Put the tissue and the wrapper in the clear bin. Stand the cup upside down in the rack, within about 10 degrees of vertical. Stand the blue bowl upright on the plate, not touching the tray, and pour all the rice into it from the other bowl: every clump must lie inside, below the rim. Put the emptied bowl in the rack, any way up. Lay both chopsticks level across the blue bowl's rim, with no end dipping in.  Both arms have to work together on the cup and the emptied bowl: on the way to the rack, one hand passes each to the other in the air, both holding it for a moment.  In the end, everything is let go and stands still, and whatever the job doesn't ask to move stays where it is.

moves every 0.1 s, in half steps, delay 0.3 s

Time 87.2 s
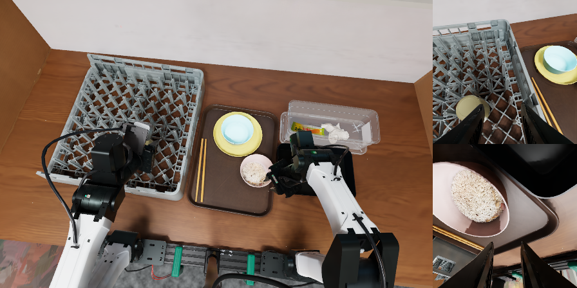C568 R545705294463593498548518414028 L457671321527560575594501466038

R500536508
R501544504
R502544499
R502528499
R500522500
R499520502
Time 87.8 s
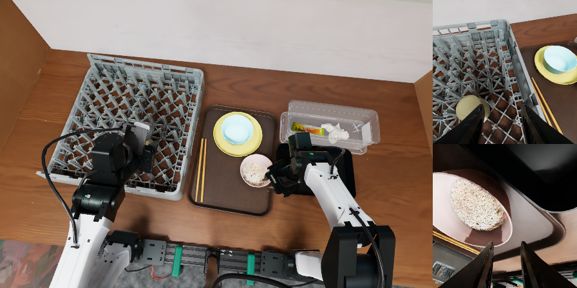C568 R545711296462593500548520415028 L457671321527560575594501466038

R498522499
R498522499
R498520499
R496522499
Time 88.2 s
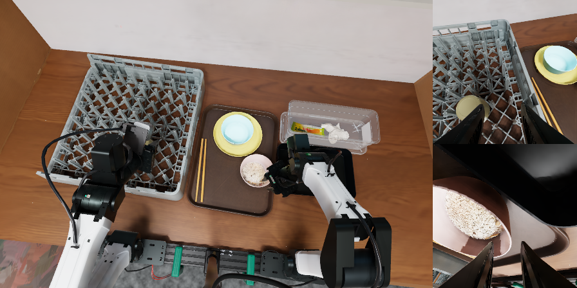C568 R546714297462593500548520414028 L457671321527560575594501466038

R496518499
R497514497
R497508497
R497506497
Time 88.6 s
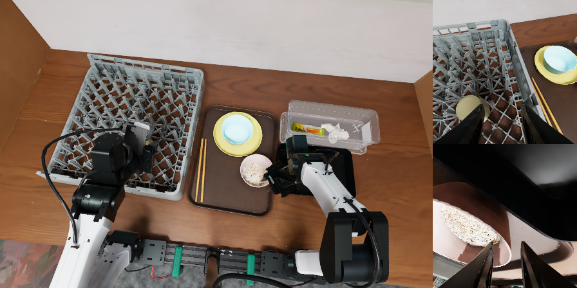C568 R546717297462593500548520414028 L457671321527560575594501466038

R497504497
R497504497
R497504497
R497502497
R499502498
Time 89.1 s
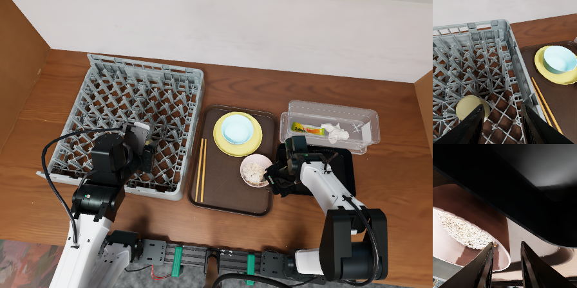C568 R546718297462593500548519414028 L457671321527560575594501466038

hold
hold
R497502497
R496502499
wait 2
R500500500
R500498500500500500492
R499498502502500501492
R499498502500500500485
R498498499500500500487
R498498499500500500490
R499498502500500500493
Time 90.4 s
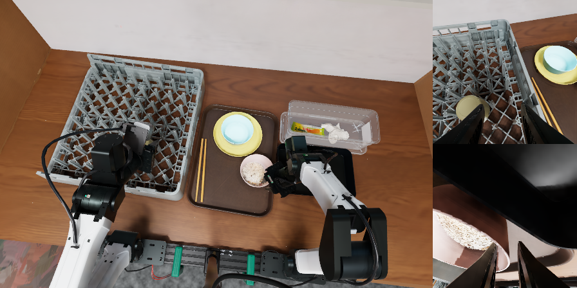C568 R546718297462593499548519414015 L457671321527560575594501466038

hold
hold
hold
hold
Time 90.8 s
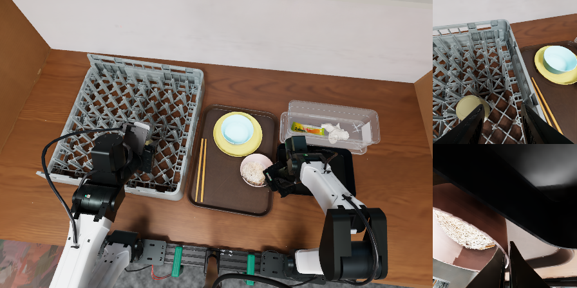C568 R546718297462593499548519414004 L457671321527560575594501466038

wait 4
R497452510
R495406519
R494388538513494497497
R492390550528486497497
R493418548535474493497
R494444546538464490497
